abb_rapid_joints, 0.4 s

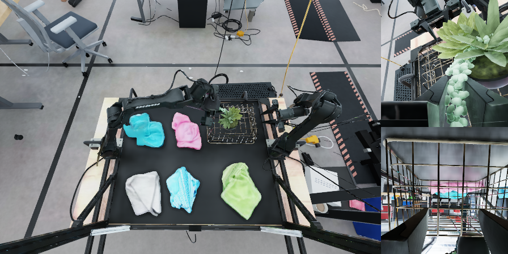R joints -118 101 45 -78 -52 38, 184 -402 97, 0 90 -43, -100 0 -1, 48. L joints 18 120 111 -23 11 36, 151 -128 247, 6 -84 -53, -89 19 -41, 14. Camera -247 14 910, 42 0 -91, 0 -100 0
T_ROB_R: MoveAbsJ [-118.3,101.2,44.6,-78.0,-52.4,38.3], vmax, fine, tool0;
T_ROB_R: g_MoveTo 48.0;
T_ROB_L: MoveAbsJ [17.9,120.4,110.8,-23.1,10.9,35.9], vmax, fine, tool0;
T_ROB_L: g_MoveTo 14.1;

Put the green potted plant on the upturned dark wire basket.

T_ROB_R: g_MoveTo 48.9;
T_ROB_L: MoveAbsJ [16.4,131.0,123.4,-22.2,-2.8,28.8], vmax, fine, tool0;
T_ROB_L: g_MoveTo 0.0;
